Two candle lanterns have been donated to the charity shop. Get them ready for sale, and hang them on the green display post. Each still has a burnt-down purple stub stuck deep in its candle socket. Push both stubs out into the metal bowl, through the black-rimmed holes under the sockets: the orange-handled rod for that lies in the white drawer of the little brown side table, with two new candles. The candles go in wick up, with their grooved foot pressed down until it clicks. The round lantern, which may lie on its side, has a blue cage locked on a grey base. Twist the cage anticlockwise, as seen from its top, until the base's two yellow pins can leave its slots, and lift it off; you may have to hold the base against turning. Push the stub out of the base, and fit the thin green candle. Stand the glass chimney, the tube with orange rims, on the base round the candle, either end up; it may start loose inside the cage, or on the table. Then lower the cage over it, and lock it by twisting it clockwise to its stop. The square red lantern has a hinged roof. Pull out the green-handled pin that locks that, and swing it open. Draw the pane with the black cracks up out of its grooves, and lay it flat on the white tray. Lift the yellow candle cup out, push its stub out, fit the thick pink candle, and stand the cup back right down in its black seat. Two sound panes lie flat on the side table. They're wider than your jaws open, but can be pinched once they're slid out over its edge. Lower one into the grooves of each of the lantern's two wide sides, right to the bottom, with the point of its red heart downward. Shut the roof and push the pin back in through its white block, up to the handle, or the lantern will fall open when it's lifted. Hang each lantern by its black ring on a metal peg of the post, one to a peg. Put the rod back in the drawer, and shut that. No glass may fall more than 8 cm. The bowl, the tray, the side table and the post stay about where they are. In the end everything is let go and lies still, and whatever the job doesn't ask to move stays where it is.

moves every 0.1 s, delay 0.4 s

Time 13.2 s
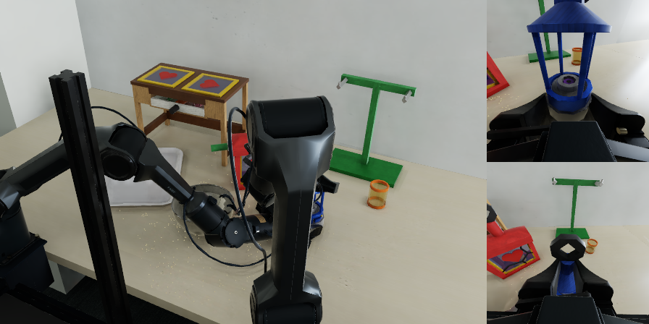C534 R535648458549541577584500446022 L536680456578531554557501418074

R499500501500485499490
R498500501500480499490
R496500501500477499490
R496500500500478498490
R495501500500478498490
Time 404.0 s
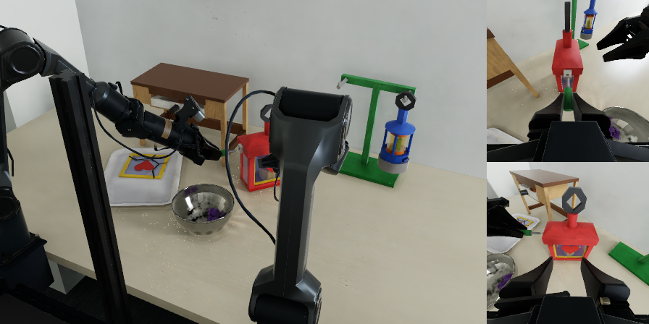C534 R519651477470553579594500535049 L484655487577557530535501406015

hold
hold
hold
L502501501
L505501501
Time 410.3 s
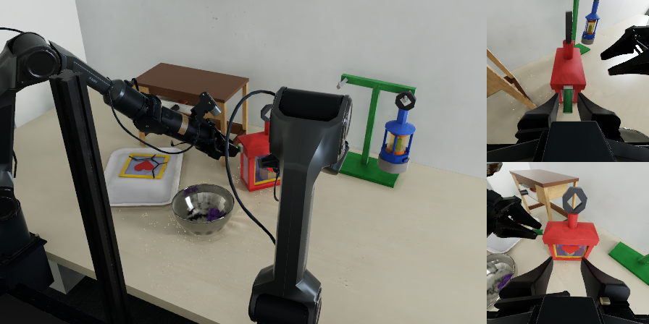C534 R519651478470553579594500535049 L493654491577556530536501407032

R496481528504501502500 L461482495501498494500
R498489519 L460482494501498494500
R500497509 L460481493502498493500
R502502503 L460482492502498493500
R503504501 L470486493502499494500
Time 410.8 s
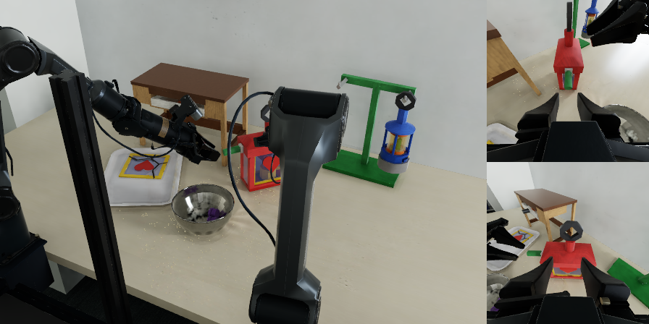C534 R516641489468545583593499536049 L480654487576557531537501407032

R503503501 L470486492503498494500
R503503501 L467486491503498494500
R503502501 L463485490503497493500
R502501501 L470488492503498494500
L475490491502498494500
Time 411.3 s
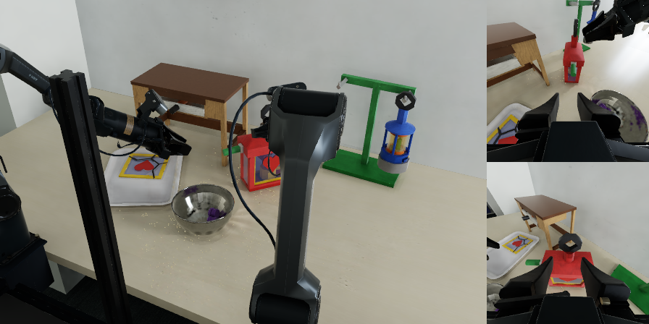C534 R515639492467543584593500537049 L465648484579552534540500408032

L478492491502498495500
L480492491502497495500
L483493492502498495500
L486494494502498496500
L488495496502499496500
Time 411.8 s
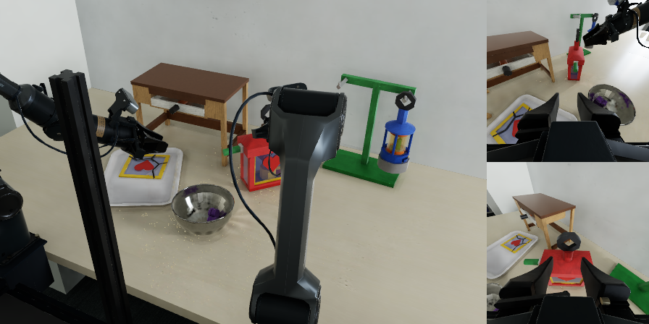C534 R516639492468544584593500536049 L452644480580545539543501410032

L490495496501499497500
L491496495501499497500
L492496495501499497500
L492496495501499497500
L494496497
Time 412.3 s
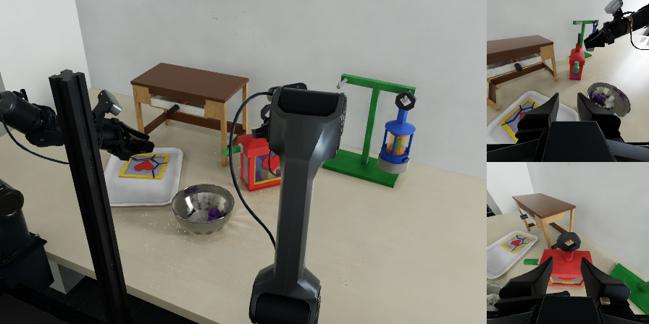C534 R516639492468544584593500536049 L446642478581541542546501411032

L496497498
L498498498
L499498498
L500498499
L500498499
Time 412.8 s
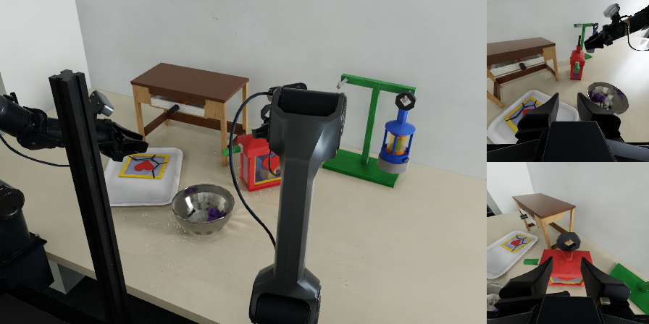C534 R516639492468544584593500536049 L443642477581539544547501412032

L500498499
hold
hold
hold
hold
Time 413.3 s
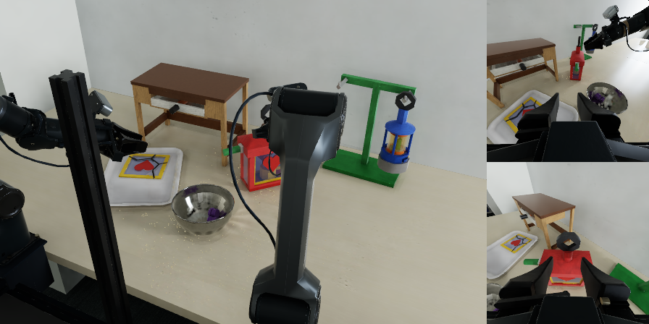C534 R516639492468544584593500536049 L443641476581539544547501412032

R497504507
R495507513
R493508516
R494505512
R494503511
R494502510
R495502510
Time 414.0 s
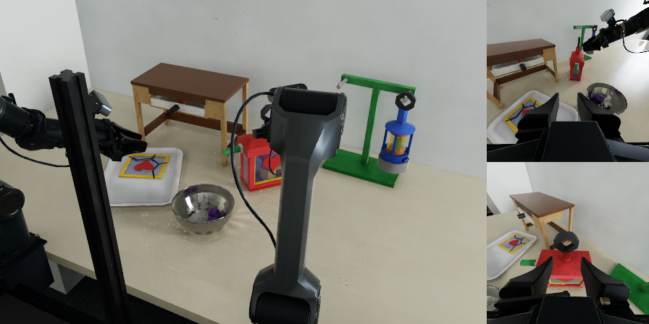C534 R516641494468545584594500535049 L443641476581538544547501412032

R494502509
R494502508
R494502508
R495502508
R496501506
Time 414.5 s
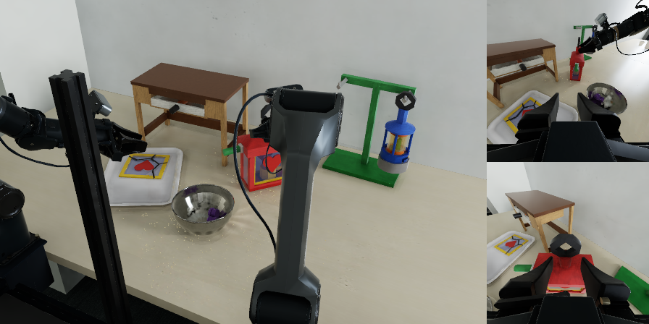C534 R515643499468545584594500535049 L443641476581538544547501412032

R496499503
R497498501
R497498501
R497498501
R497498501
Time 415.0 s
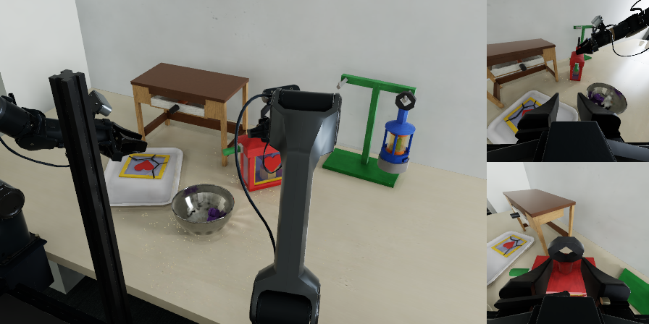C534 R513645501468545583593500536049 L443641476581538544547501412032

R498498501
R498499500
hold
hold
hold
hold
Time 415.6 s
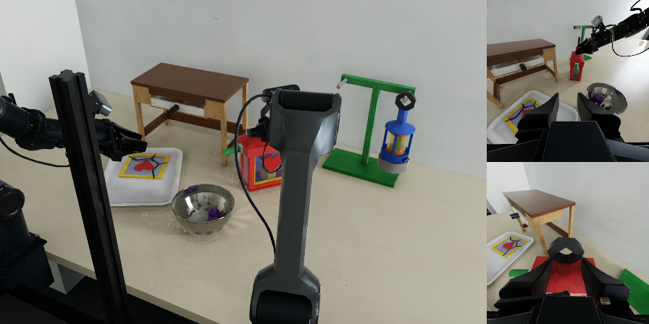C534 R513644502468545584594500535049 L443641476581538544547501412032

hold
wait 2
R501500500500500501460
R501500500500500501460
R500500500500500500464
R500499500501500500478
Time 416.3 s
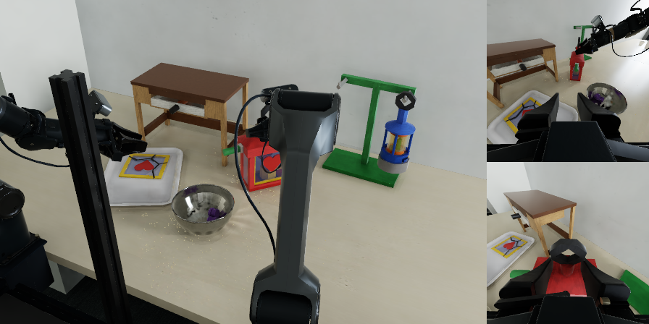C534 R512644502468544584593500536049 L443641476581538544547501412032

R500499500501500500478
R500499500501500500478
R500488500
R500476500
R505471501500503500490
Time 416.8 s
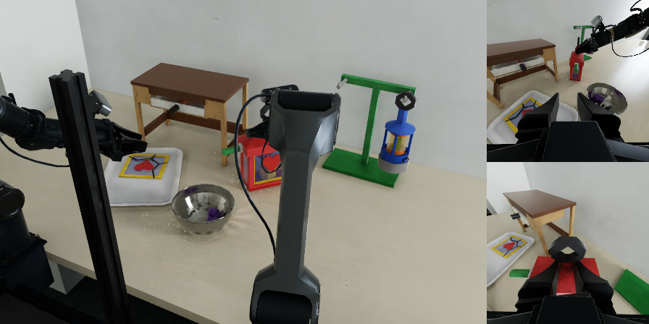C534 R513645502468544584594500535022 L443641476581538544547501412032

R510466503501506499490
R521464506502513499490
R529462509503519500490
R534461510504523501490
R536461510505524500490
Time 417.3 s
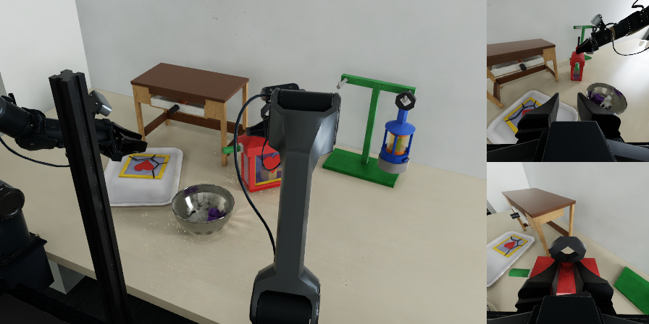C534 R513644501470548582594501534022 L443641476581538544547501412032

R536462509506525500490
R536464507506525500490
R529465506507521500490
R522466505507516501490
R513466505507510501490
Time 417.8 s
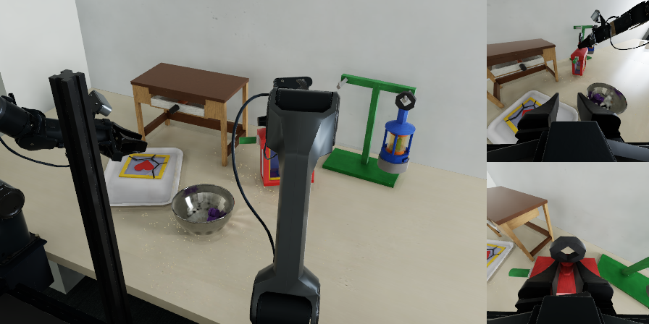C534 R526641503493552585600500508022 L443641476581538544547501412032

R507467504507506501490
R502469505507503501490
R501469505507502500490
R501469505507502500490
R502469505507503500490
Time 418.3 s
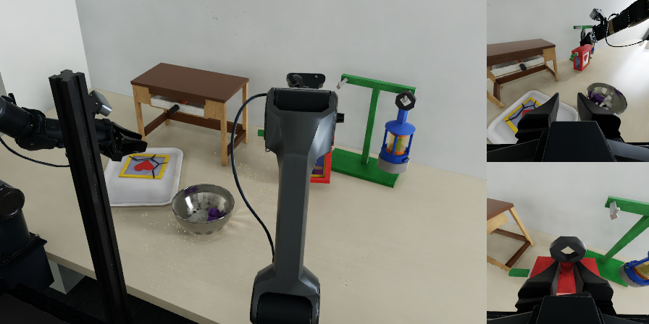C534 R537640503514552584599498485022 L443641476581538544547501412032

R510468504508508500490
R519467503508514500490
R529468502509520499490
R535469501509523498490
R528471502509517497490
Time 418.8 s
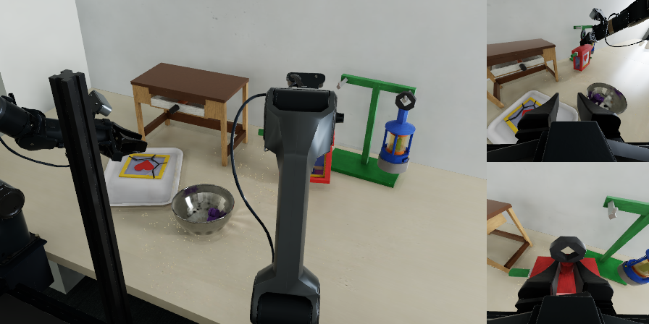C534 R537640503516552584598498483022 L443641476581538544547501412032

R524473507508513497490
R520474511507510498490
R518473513507508498490
R515473509507507498490
R513473509506504497490
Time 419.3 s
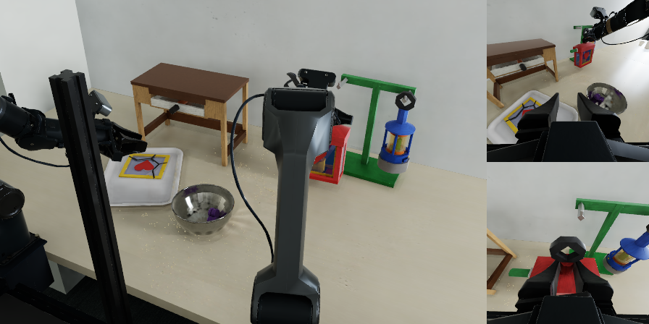C534 R547638502536550579591499459022 L443641476581538544547501412032

R512473509506503497490
R511473511506502497490
R511473511506502498490
R510473511506502498490
R510472510506502498490
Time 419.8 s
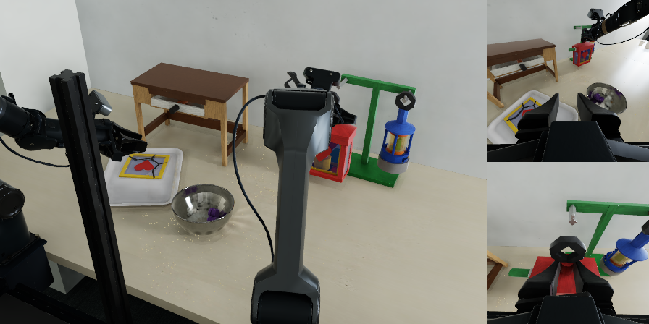C534 R550639506540549577589500454022 L443641476581538544547501412032

R509472508506501498490
R507472505506501497490
R506472504506501497490
R505472504506501498490
R504472504506501497490
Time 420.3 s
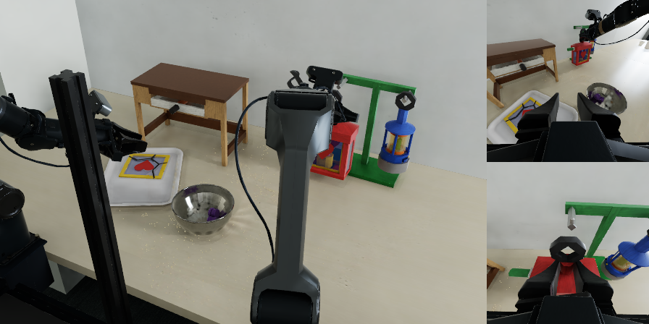C534 R552639509541549577588500453022 L443641476581538544547501412032

R504471504506501497490
R504474503505501498490
R503480501504501498490
R502486499
R501494499
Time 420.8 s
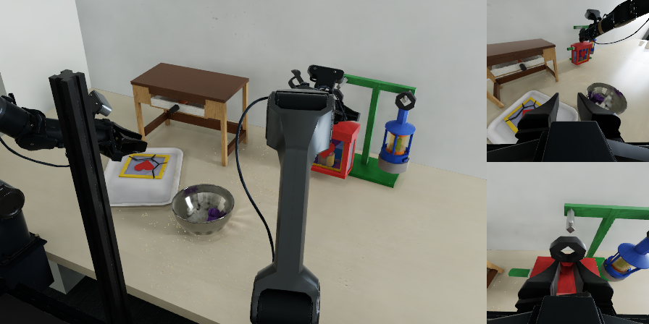C534 R553638510541548578588500453022 L443641476581538544547501412032

hold
hold
hold
hold
hold
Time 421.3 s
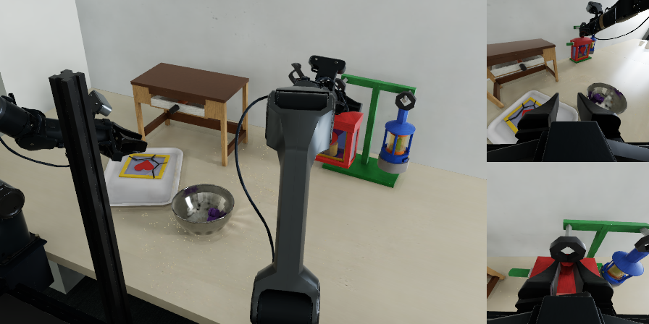C534 R554632510543544579588500453022 L443641476581538544547501412032

R502502502
R503503504
R505503506
R503504506
R501506504
R499506502
R499505502
R499505502
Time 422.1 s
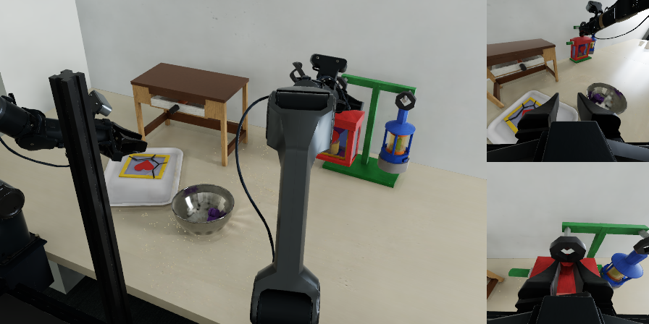C534 R555631511543543579588500452022 L443641476581538544547501412032

R499505502
R499504501
R499503501
hold
hold
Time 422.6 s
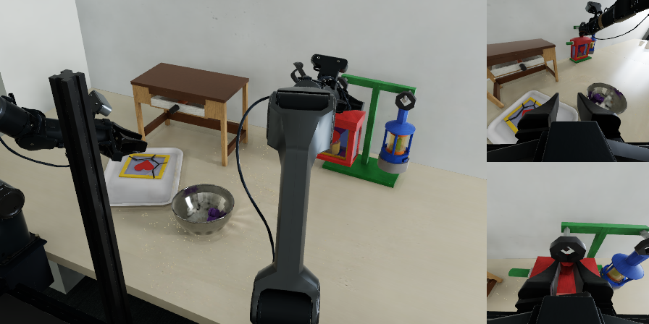C534 R555632512543543579588500452022 L443641476581538544547501412032

hold
hold
R500499501500500499490
hold
hold
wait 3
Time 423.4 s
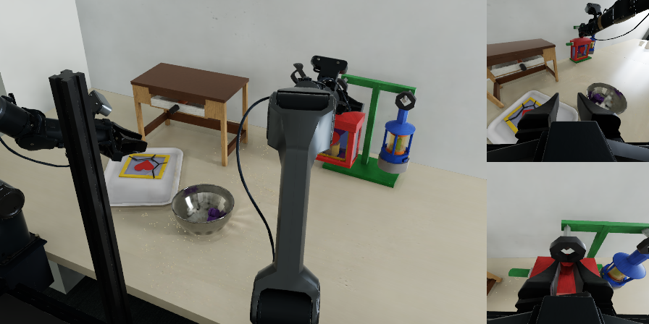C534 R555633512543544579588500452022 L443641476581538544547501412032

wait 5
R500500502
R501500504500499500490
R502500505
R502500505
R504500505
R505500505
R506500506
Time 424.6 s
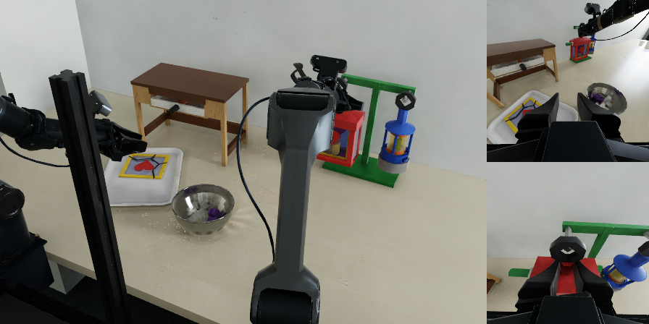C534 R555633513543543579588498453022 L443641476581538544547501412032

R508500507
R509500508
R509500509
R507500505
R505501502
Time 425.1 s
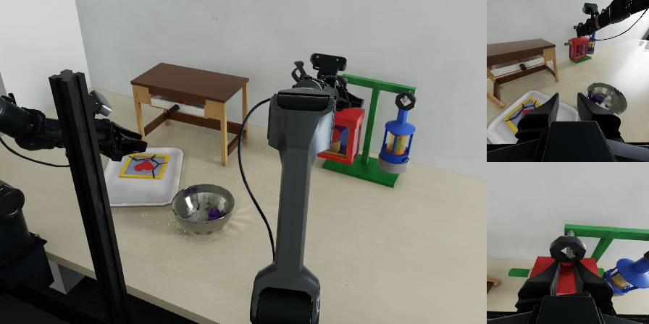C534 R556633516543543579588498453022 L443641476581538544547501412032

R504503499
R504505499
R503507498
R503509498
R502511498
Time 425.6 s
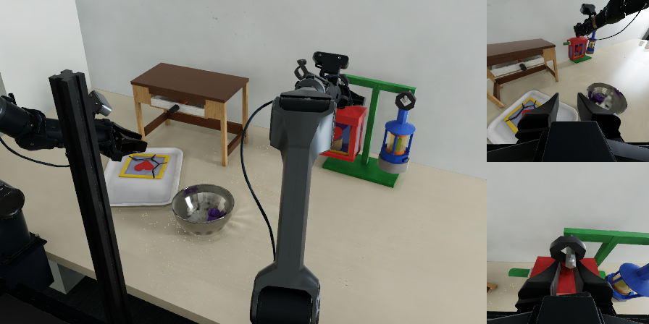C534 R557633519543544579588498453022 L443641476581538544547501412032

R501511498
R500509499
R500506499
R500504499
R500504499
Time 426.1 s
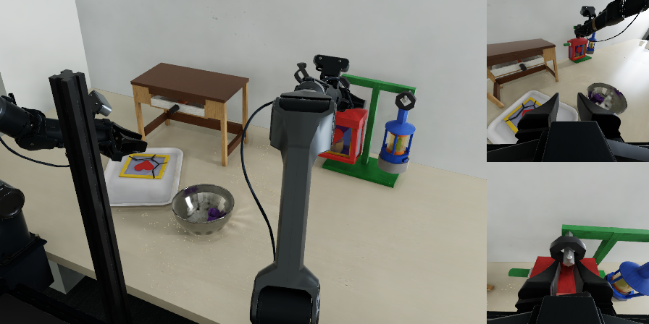C534 R558635518544543579588497452022 L443641476581538544547501412032

R500504499
R500504499
R500504499
R500503499
R500503499
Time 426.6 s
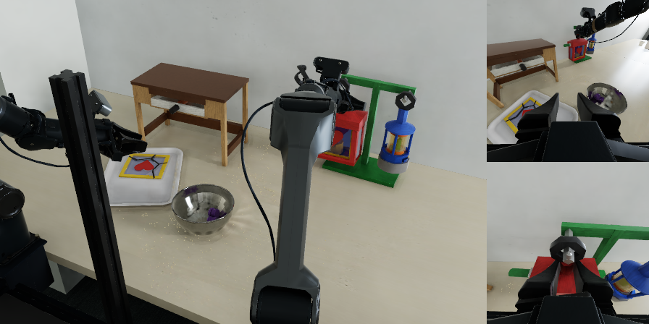C534 R558636518544543579588498452022 L443641476581538544547501412032

R500502499
R500502499
R500502499
R500502499
R500502499
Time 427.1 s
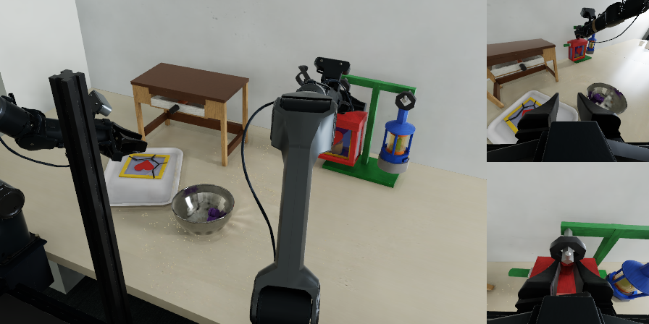C534 R558636519543543579588499453022 L443641476581538544547501412032

R500502499
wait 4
R500501500499500499528
R500501500499500499528
R500501500499500500523
R500506500
R500508500
R501508500
R501507500
R493508488496500502500
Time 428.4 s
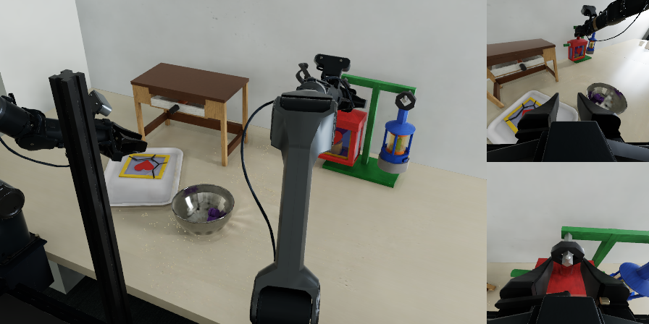C534 R558634518543542580588499453049 L443641476581538544547501412032

R486508475493500504500
R479506464491498505500
R477500462492497505500
R479497466493497503500
R483497471495497502500
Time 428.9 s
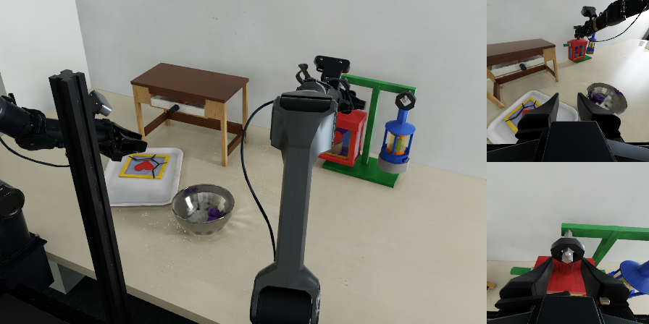C534 R558635517542545579588499453049 L443641476581538544547501412032

R486499476496497502500
R489500479497497502500
R490500483497497502500
R491499487498498501500
R491498490499498501500
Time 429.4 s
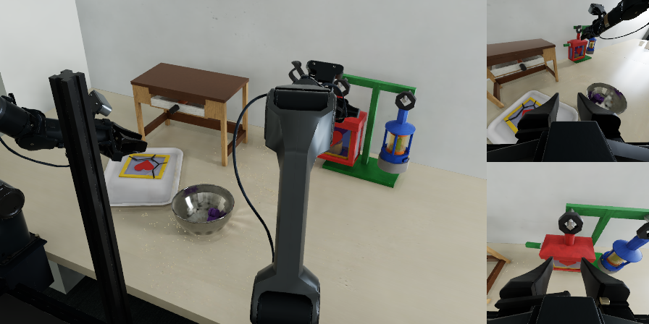C534 R550636503537554575590499456049 L443641476581538544547501412032

R492498490
R493499490499498501500
R493499490
R493499492499498501500
R495499495
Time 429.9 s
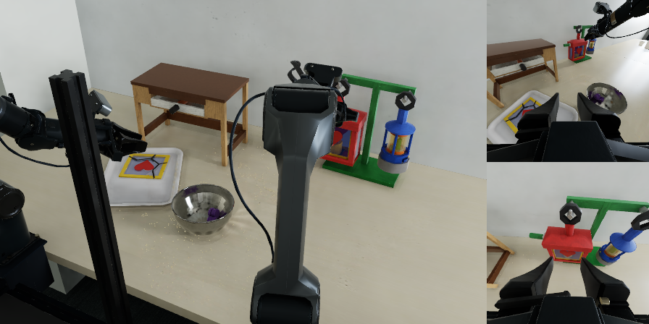C534 R547635497535558574591499458049 L443641476581538544547501412032

R496499497
R497500498
R498500498
R498499498
R498499499
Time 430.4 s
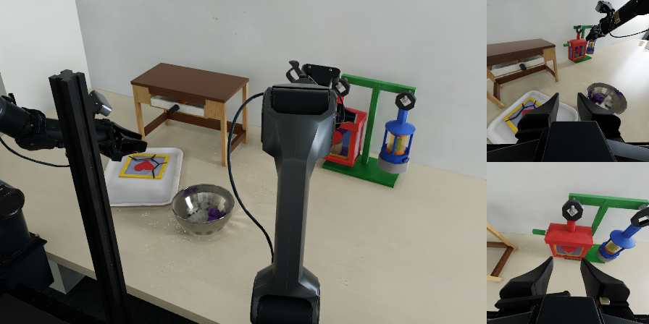C534 R545635495533559574591499459049 L443641476581538544547501412032

R498499499
R498499500
hold
hold
hold
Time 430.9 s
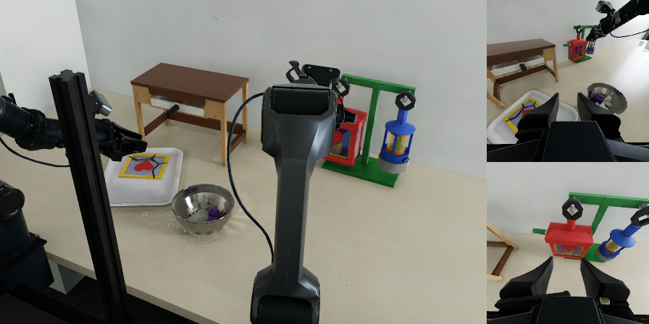C534 R545635494533559573591499459049 L443641476581538544547501412032

hold
hold
hold
hold
hold
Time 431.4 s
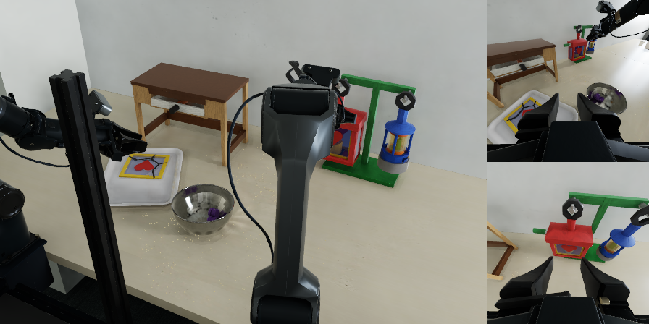C534 R545635494533559573591499460049 L443641476581538544547501412032

hold
hold
hold
hold
hold
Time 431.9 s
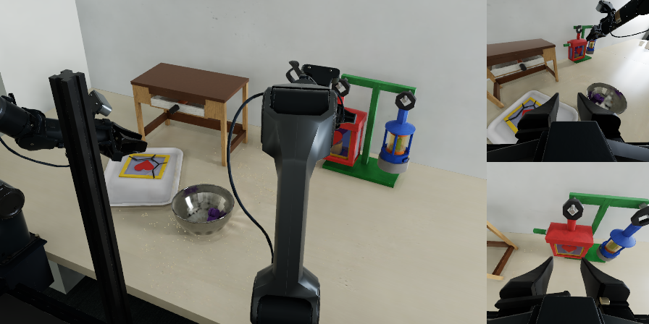C534 R545635494533559574592500460049 L443641476581538544547501412032

done
